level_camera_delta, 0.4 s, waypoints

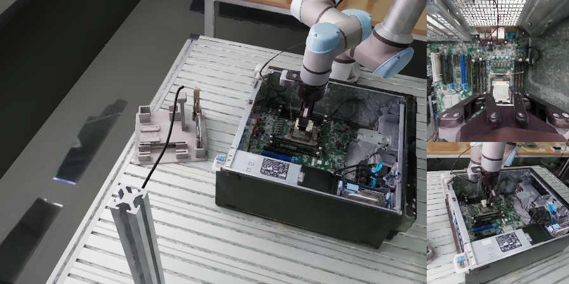R 280 923 862, 1 100 0, 30 0 95, 40. Camera 998, 1 76 65, 100 -1 0

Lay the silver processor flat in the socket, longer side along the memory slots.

R500511500500500500460
